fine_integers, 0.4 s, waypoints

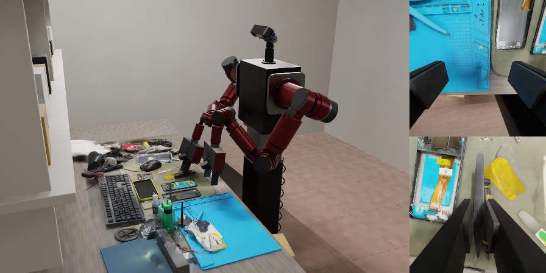R 443 3 50, 38 6 -92, 16 -99 0, 13. L 402 264 117, 12 0 -99, -2 -100 0, 78. Camera 941 1678 861, -32 -88 -34, -94 34 0
44328,313,4951,-30392,-2479,-6114,1303,40183,26426,11713,31343,-304,1844,7779

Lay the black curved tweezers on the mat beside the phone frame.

43743,2226,4951,-30393,-2473,-6130,916,40249,26473,11674,31341,-295,1844,7797
